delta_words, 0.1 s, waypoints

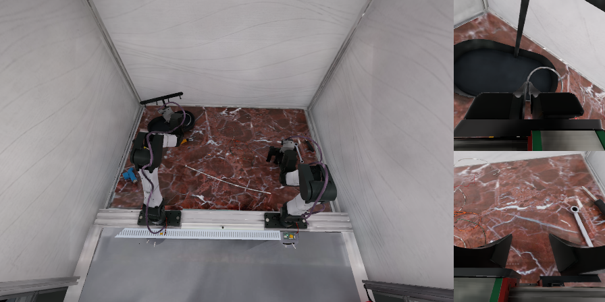R 306 919 549, 2 36 93, 100 4 -4, 89. L -283 890 740, -32 34 88, 85 -30 43, 4. Camera 960, 2 85 52, 100 -2 0

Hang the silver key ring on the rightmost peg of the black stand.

R right 0 L right 10 up 46 near 9 tipaway 18 ccw 12 tipright 12 close 4
